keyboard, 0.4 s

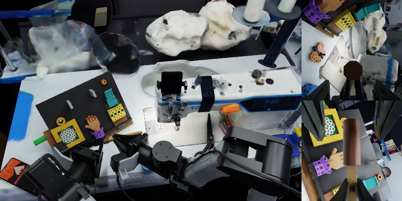R -104 678 339, -84 7 53, 16 -92 37, 9. L -149 656 298, 30 41 86, 16 -91 37, 47. Camera 820, 0 81 58, 100 0 0

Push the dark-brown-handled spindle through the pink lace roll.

R> x9 L> d3 f6 w9
